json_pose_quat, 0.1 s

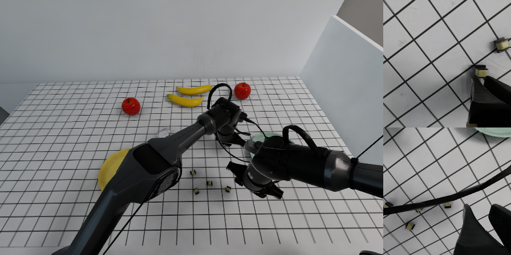R 215 -116 81, 18 -2 -98, -54 -84 -9, 30. L 406 -88 17, 20 -17 -97, -59 -81 2, 12. Camera 28 33 583, 63 2 -78, 0 -100 -3
{"right": {"position": [0.215, -0.116, 0.081], "rotation": [0.018, -0.954, 0.285, -0.092], "gripper": 0.030}, "left": {"position": [0.406, -0.088, 0.017], "rotation": [0.052, 0.943, -0.307, 0.121], "gripper": 0.012}}

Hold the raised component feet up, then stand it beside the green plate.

{"left": {"position": [0.412, -0.090, 0.015], "rotation": [0.053, 0.941, -0.308, 0.132], "gripper": 0.000}}
